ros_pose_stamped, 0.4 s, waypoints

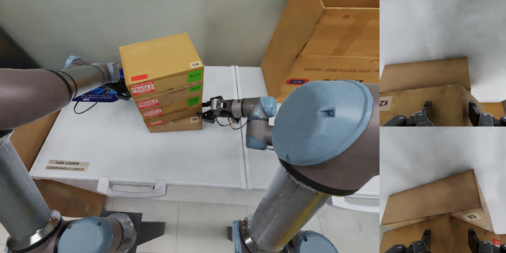R 524 3 107, 29 80 -52, -94 34 1, 55. L 609 310 111, -9 -87 -48, 99 -10 0, 56. Camera 63 12 769, 49 5 -87, 6 -100 -2
right_pose: {position: {x: 0.5237, y: 0.0034, z: 0.1073}, orientation: {x: -0.498, y: 0.715, z: 0.283, w: 0.401}}
right_gripper: {position: 0.0553}
left_pose: {position: {x: 0.6092, y: 0.3100, z: 0.1107}, orientation: {x: 0.640, y: 0.576, z: -0.379, w: 0.340}}
left_gripper: {position: 0.0555}

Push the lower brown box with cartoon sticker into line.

right_pose: {position: {x: 0.4771, y: -0.0020, z: 0.1158}, orientation: {x: -0.424, y: 0.781, z: 0.221, w: 0.401}}
right_gripper: {position: 0.0556}
left_pose: {position: {x: 0.6265, y: 0.2770, z: 0.1139}, orientation: {x: 0.682, y: 0.491, z: -0.440, w: 0.314}}
left_gripper: {position: 0.0556}
